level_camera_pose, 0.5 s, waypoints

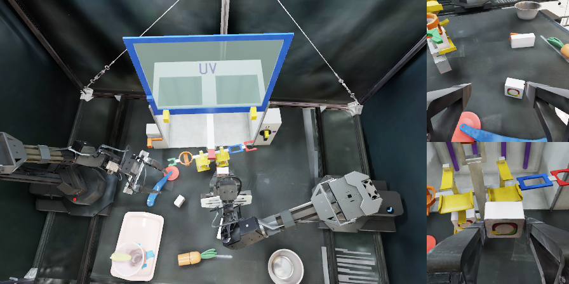R 36 814 233, -7 33 94, 100 0 7, 36. L -174 888 224, 87 40 -27, -31 4 -95, 61. Camera 1000, 1 92 39, 100 -1 0
R509704308493533594600500507036 L457722306587540473469504405061

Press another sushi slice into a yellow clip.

R509702309492532594600502507000 L455710315595531495494503400062
